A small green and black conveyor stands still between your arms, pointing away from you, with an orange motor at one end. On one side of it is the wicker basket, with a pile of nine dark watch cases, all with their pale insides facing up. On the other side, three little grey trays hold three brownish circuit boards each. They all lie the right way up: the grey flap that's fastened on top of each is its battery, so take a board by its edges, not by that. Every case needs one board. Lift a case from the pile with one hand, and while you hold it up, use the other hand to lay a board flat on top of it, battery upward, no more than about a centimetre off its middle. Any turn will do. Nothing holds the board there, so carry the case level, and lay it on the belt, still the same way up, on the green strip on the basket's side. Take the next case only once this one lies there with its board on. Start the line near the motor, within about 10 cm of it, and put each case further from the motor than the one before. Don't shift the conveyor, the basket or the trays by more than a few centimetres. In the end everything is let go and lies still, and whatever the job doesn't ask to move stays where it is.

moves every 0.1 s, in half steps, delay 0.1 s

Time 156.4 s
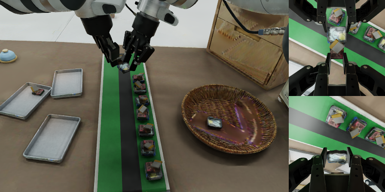C541 R494607404465591477553499415042e572534313 L482598397521597514554500416025e426507279

L506504506
hold
hold
L497496497
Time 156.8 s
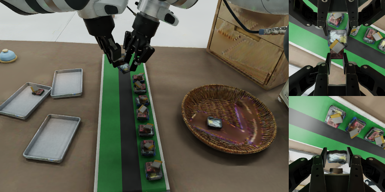C541 R494607404465591477553499415042e572533313 L483599398521597513554500416025e427508280

L497498497
L497498497
L498498496
L498498496
L498498496
L498498496
L498498496
L509500503
L520502508
L527510515
L532520522
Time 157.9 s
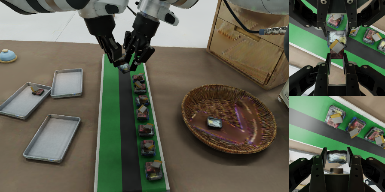C541 R494607404465591477553499415042e573533313 L485598398522597513553500415025e427509281

L523528522
L516530521
L509524520
L508514518
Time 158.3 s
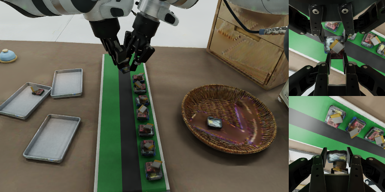C541 R494607404465591477553499415042e573533313 L487601398521597512553499415025e429510282

L506508517
L506504517
L506504517
L506506517
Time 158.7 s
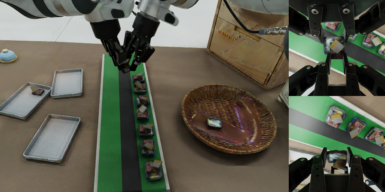C541 R494607404465591477553500415042e573533313 L487602399521597512553499415025e429510283

L506506514501498501514
L505506513501498501509
L503504508501498501509
L502502504
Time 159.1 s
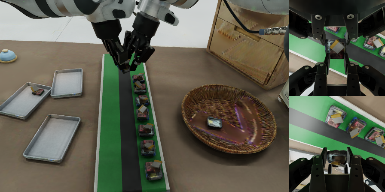C541 R494607404465591477553500415042e573533313 L488603400521597512553499415034e430511284

hold
hold
hold
hold
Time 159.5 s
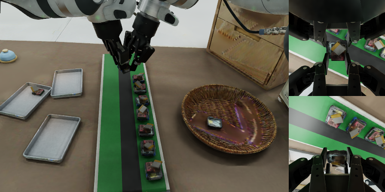C541 R494607404465591477553500415042e573533313 L488603401521597513554500416034e430512284

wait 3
L490488493
L481476488
R505502510500508500490 L453470483500506500500
R509502520500516500490 L424466478500512500500
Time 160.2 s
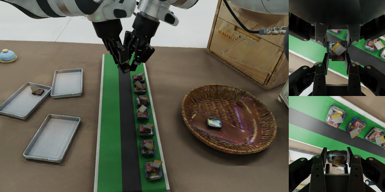C541 R494607405464591478553500415042e573533313 L487601401521597514554500416034e429511283

R512502522500520500490 L414470474499516501500
R521502536499526499490 L403486469497522503500
R528504549499532499490 L397498466497528503500
R533504561499536499490 L393510467497530503500
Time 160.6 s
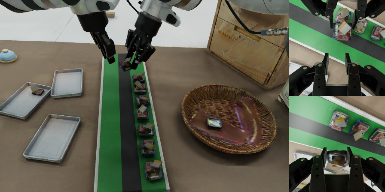C541 R496607409462591482544501410042e574533314 L476598402522597514549501413034e425508282

R525504552499530499490 L414510468496526502500
R524514556497532497490 L417512468494526500500
R521524562497534497490 L419514470496528499500
R522532570499536499490 L410518473496532499500
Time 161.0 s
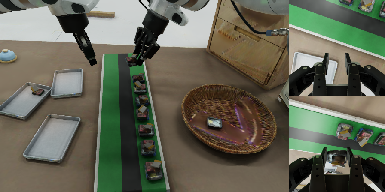C541 R501608416460591488530501405042e575534315 L462600401521597511539502408034e421507281

R514528560499530499490 L427514472494526497500
R510536548497526500490 L426514474496526496500
R502542538497524500490 L426512474496528496500
R501548534500524500490 L417514474496530496500
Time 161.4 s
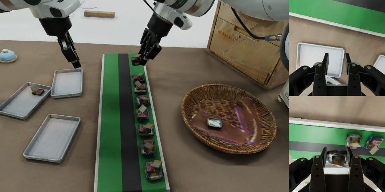C541 R504613423458591493518500402042e575537316 L450603401521597509529502404034e418507281

R501542525499520499490 L431510474494526494500
R499540516499514499490 L429512476496526493500
R499536510499510499490 L426514476496528493500
R497538506499506499490 L417518480497530494500
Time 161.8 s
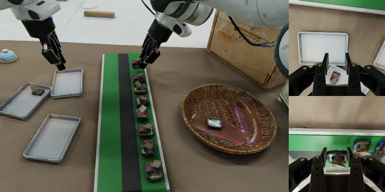C541 R504619426457590496511501401042e575539318 L438605401522597506519502402034e415507282

R499532504497506497490 L433516481496526496500
R499526504 L434524482496526496500
R499520504 L435532485496528496500
R497518506 L425540486496530496500
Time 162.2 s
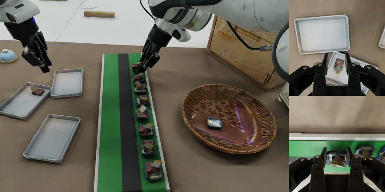C541 R504622426457590496511500401042e575540318 L427607400522597504509502400034e413507283

R496516504 L439534489496524496500
R496512504 L442544489497526494500
R496510504 L446552490497532494500
R496508504 L450554491497532494500
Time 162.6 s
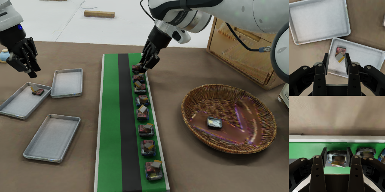C541 R505624426457590496510500401042e575541318 L416614400522597501497502400034e411509287

R496508504 L460552493496530496500
R496508504 L470546494496530496500
R496506504 L486528498497524494500
R496504504 L497512500497516494500
